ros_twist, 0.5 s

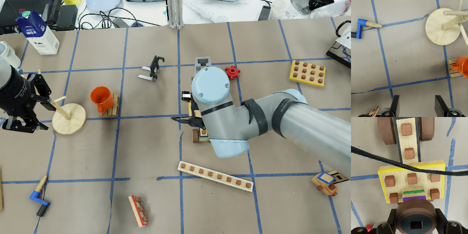R 549 -85 124, 38 -2 -92, 10 99 2, 51. L 417 322 309, 0 0 -100, 99 -17 0, 49. Camera 177 -20 802, 42 4 -91, -2 -100 -5

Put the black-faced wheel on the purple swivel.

right_twist: {linear: {x: -0.001, y: 0.000, z: -0.009}, angular: {x: 0.00, y: 0.00, z: 0.00}}
right_gripper: {position: 0.011}
left_twist: {linear: {x: 0.000, y: 0.000, z: 0.000}, angular: {x: 0.00, y: 0.00, z: 0.00}}
left_gripper: {position: 0.049}
